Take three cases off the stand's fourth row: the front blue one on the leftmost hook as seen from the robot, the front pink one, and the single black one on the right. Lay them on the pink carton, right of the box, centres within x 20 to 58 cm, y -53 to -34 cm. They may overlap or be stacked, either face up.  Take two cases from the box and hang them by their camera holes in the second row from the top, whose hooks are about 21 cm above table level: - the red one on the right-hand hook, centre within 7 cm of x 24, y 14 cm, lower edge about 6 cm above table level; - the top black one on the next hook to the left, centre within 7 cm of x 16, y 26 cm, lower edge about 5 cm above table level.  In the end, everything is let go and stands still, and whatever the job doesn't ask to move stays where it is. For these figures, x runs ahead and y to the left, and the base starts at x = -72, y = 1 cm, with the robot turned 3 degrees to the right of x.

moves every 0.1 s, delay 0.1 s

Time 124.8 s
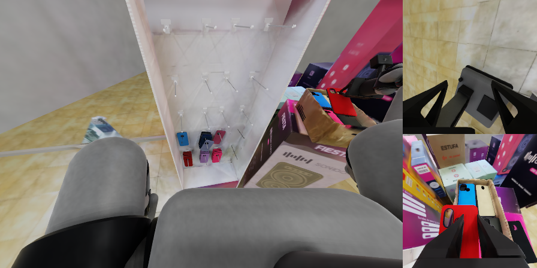C546 R664559374527554580595498469026e610567277 L427718228485587454469540586089e453597273

R471477508518500494500
R470477506519500494500
R483486502512501496500
R481491499512501497500
R475485498517501495500
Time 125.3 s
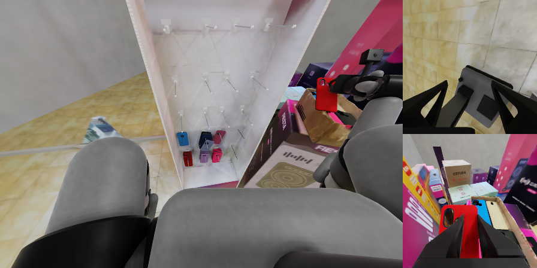C546 R650550379529528591595498470026e598582277 L427718228485587454469540586089e453597273

R466491495519501495500
R469500491518501496500e469534480
R468508488518501497500e468534474
R471511484518501498500
R483509488511501500500
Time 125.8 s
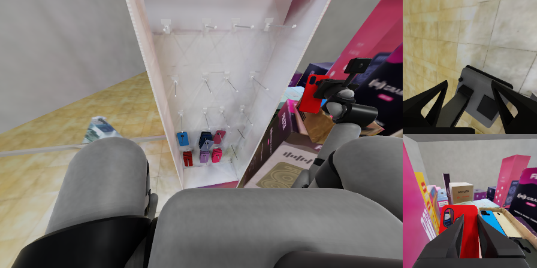C546 R635549376531495595595499469026e584597270 L427718228485587454469540586089e453597273

R486509486511501500500
R479505482515501499500
R480511483512501500500
R485516483510502501500
R480510481514501500500
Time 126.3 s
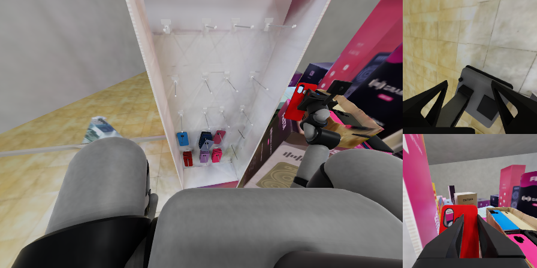C546 R624556370530476592596506471026e571606258 L427718228485587454469540586089e453597273

R479510483513500501500
R481515485511501502500e486506478
R476512488513500502500e487504482
R477513491511499502500
R479514493510500503500
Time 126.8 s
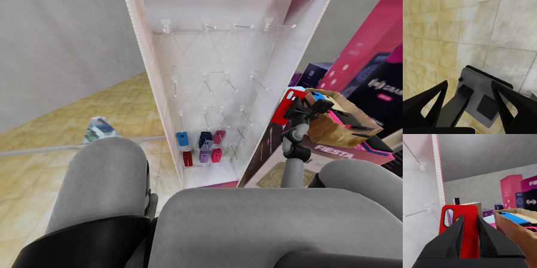C546 R610562365528456585596514476026e563610249 L427718228485587454469540586089e453597273

R474510496512499503500
R474510498512498503500
R488506498507500502500
R489502499505500501500
R486499499507499501500
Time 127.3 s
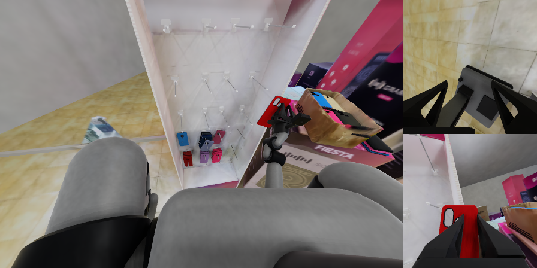C546 R598568364528443578596523482026e556610248 L427718228485587454469540586089e453597273

R485501500506499501500
R490500500505500501500
R492497499505500501500
R494498499504500500500
R495495499504500500500
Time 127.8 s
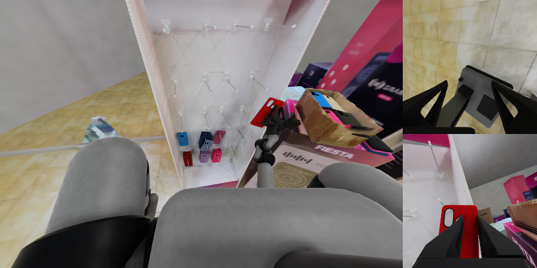C546 R592572365528440575595526486026e553610249 L427718228485587454469540586089e453597273

R494495500504500500500
R494494500504500500500
R495494500504500500500
R497493499
R500492499
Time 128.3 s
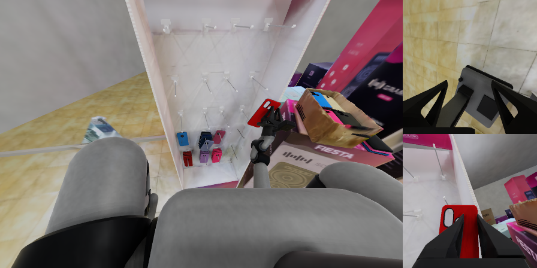C546 R589573365528437573595528488026e552610250 L427718228485587454469540586089e453597273

R501491499
R501491499
R501492498
R502492498
R502492498
R502492498
R502492498
R501492499
R501494499
R501496499
R501497499
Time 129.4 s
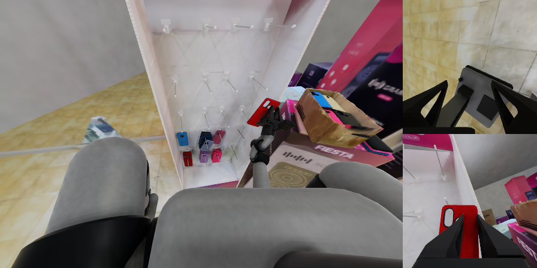C546 R589572365528437572595528488026e552610251 L427718228485587454469540586089e453597273

R501497499
R501496499
R501497499
R501497499
R501497500
R500497500
R500497500
R501497499
R501498499
R500498500
R500497500
R501497499
R499484503
R497472507500499499500
R498463509
R497464509502500499500
R498479511
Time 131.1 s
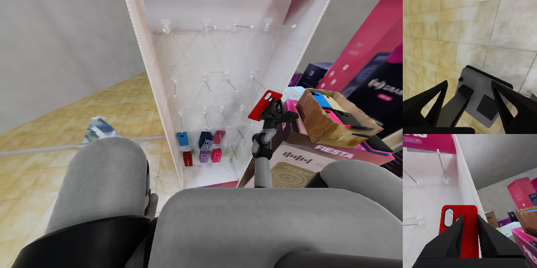C546 R588562368525436572596526490026e553609253 L427718228485587454469540586089e453597273

R499490512
R500498514
R500501514
R500500514
R501499513
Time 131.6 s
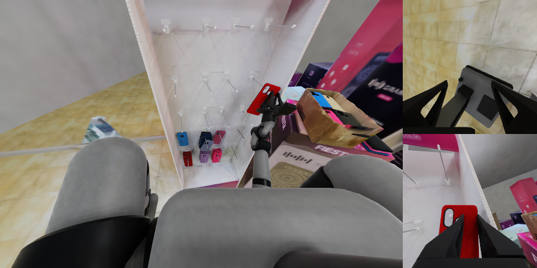C546 R586559375524435572596526491026e553608260 L427718228485587454469540586089e453597273

R500500518
R500500523
R500499525
R501498521
R501498515
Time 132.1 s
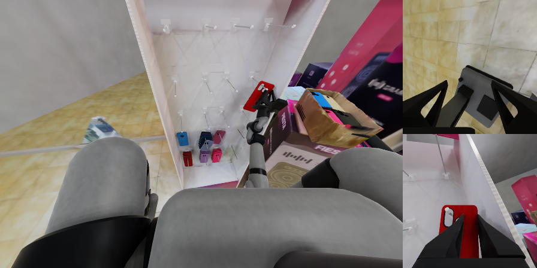C546 R585560385525435572596526491026e553604269 L427718228485587454469540586089e453597273

R501499512
R501499511
R501499510
R501498507
R501499507
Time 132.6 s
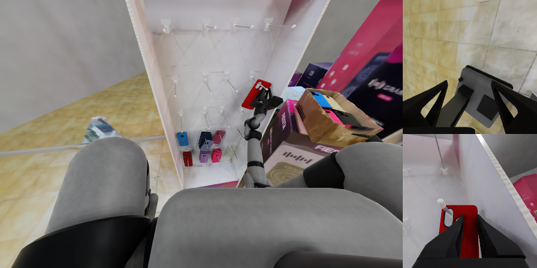C546 R584561391525435572596527490026e553601276 L427718228485587454469540586089e453597273

R501499507
R501499507
R500499505
R501498503
R502498500
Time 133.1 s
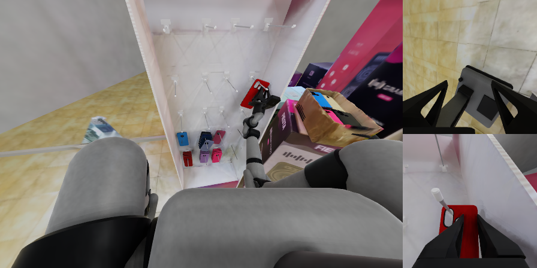C546 R584562394525435572596527490026e553599279 L427718228485587454469540586089e453597273

R502498500
R502498500
R502498500
R502498499
R502498499
R502499500
hold
R502498499
R502498499
R502499500
R502500500
R502498499
R502498499
R502499500
hold
R502498500
R502498499
R502498499
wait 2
R501500500500500500514
R501500500500500500512
R500499500500500500508
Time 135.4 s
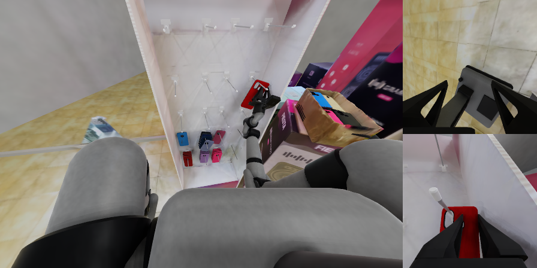C546 R584562394525435572596526490033e553599279 L427718228485587454469540586089e453597273

hold
hold
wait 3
R500499493
R499500486
R499504478
